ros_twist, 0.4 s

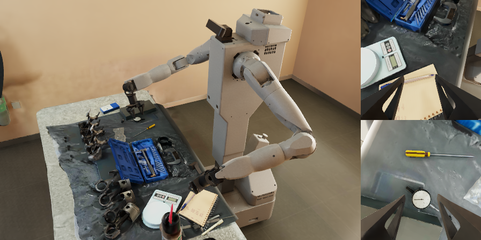R 526 -366 56, -17 38 -91, 89 45 3, 71. L 426 419 88, 27 -58 -76, -91 -41 -2, 69. Camera 902 1491 1295, -29 -77 -56, -94 35 0

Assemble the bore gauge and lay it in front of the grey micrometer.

right_twist: {linear: {x: 0.011, y: -0.019, z: -0.020}, angular: {x: -0.14, y: -0.03, z: 0.38}}
right_gripper: {position: 0.072}
left_twist: {linear: {x: 0.001, y: 0.000, z: 0.001}, angular: {x: 0.01, y: -0.01, z: 0.00}}
left_gripper: {position: 0.070}
